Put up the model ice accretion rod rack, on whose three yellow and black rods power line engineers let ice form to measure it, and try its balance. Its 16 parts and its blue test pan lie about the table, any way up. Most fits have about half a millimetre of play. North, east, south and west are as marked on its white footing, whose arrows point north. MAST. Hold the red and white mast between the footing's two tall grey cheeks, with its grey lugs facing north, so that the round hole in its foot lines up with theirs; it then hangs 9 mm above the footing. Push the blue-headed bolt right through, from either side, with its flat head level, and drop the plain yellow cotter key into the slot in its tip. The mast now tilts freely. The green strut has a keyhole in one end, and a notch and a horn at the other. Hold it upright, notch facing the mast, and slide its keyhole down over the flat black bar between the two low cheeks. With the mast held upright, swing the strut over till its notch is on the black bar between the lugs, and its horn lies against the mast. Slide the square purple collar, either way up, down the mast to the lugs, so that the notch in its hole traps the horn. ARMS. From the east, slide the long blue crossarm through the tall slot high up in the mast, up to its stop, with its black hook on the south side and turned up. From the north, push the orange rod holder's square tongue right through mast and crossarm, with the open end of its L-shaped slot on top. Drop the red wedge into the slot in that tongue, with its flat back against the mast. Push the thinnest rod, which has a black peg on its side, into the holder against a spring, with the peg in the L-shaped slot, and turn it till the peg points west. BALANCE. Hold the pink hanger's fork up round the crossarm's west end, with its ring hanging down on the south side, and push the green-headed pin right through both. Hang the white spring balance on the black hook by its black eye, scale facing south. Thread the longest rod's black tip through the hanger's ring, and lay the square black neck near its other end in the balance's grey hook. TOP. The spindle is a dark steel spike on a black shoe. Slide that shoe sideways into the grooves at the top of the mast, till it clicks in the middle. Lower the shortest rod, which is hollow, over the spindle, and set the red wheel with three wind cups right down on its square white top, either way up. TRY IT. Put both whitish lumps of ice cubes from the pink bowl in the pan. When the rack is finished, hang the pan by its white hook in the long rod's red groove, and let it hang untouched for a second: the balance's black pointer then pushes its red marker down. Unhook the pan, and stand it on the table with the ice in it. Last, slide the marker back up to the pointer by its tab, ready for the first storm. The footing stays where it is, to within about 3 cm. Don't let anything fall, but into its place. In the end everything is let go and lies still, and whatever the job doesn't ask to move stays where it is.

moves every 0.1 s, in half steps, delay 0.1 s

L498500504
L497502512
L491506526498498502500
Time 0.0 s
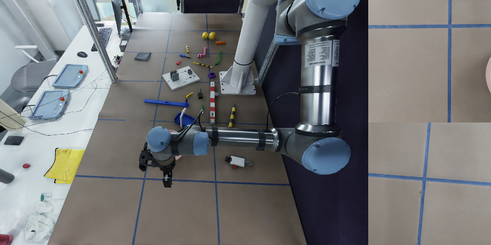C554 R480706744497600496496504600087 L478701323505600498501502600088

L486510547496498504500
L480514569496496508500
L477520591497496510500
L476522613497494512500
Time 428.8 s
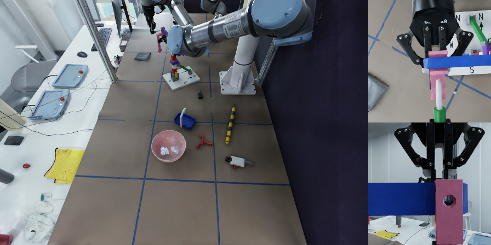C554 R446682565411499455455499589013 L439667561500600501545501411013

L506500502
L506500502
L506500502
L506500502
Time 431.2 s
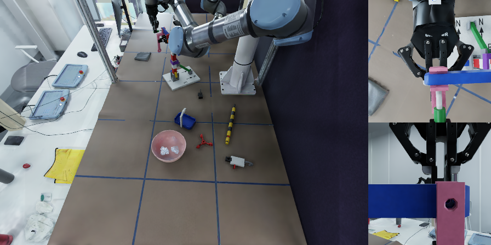C554 R446682565411498455455499589013 L444666563499600501545501411013

L510502503
L510504505
L500500500
hold
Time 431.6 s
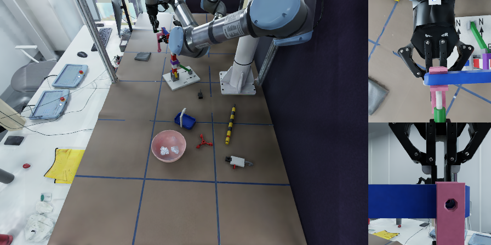C554 R446682565411498455455499589013 L444666563499600501545501411013

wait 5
L504498502500500502490
L506498504
L510498505
L512500507
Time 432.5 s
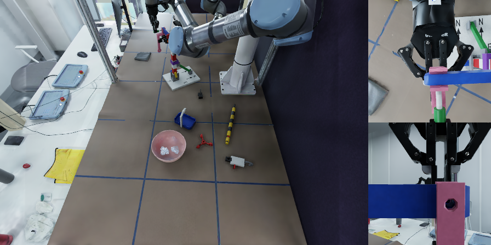C554 R446682565411498455455499589013 L444666563499600501545501411013

L517502509
L517502509
L519504509500500500490
L500500500
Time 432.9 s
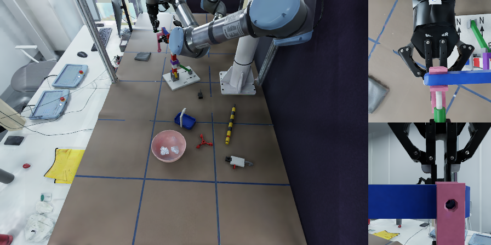C554 R446682565411498455455499589013 L445666563497600500545501411013

hold
L498500500
L496500498
L494500498
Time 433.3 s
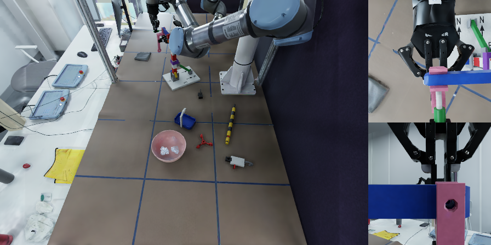C554 R446682565411498455455499589013 L445666563497600500545501411013

L496498498
L496498500
L496498500
L496498500
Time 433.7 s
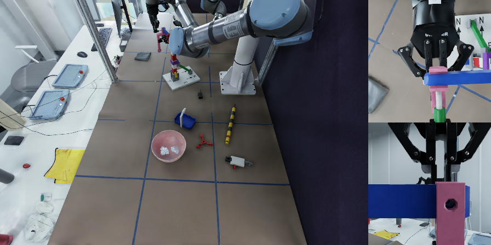C554 R446682565411499455455499589013 L444666563497600500545501411013

L496498500
L500498500
L502498502
L506498504
L510498505
L512498507
L512500507
L515502509
L500500500500500500490
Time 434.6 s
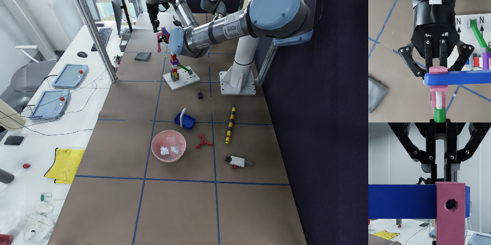C554 R446682565411498455455499589013 L445666563497600500545501411013

hold
L498500500
hold
L502500502
L504502502
L508502504
L512502505
L514502507
L515504509
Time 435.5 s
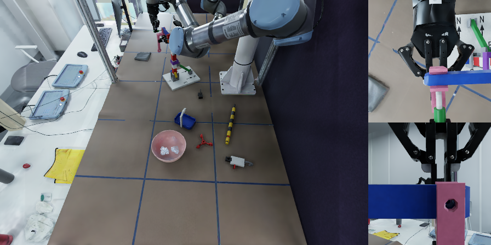C554 R446682565411498455455499589013 L445665563496600499546501411013

L517504509
L519506511
L521506513
L500500500500500500490
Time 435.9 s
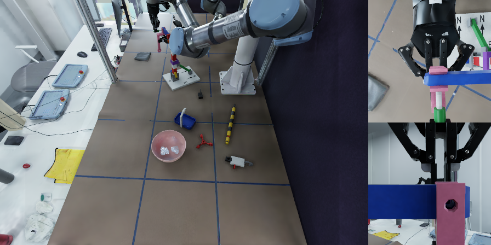C554 R446682565411498455455499589013 L445665563495600499546501411013

hold
L498500500
L496500498
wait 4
L502500502
L504500504
L508500506
L512502507
L515502509502500496490
L515502509
L517502509
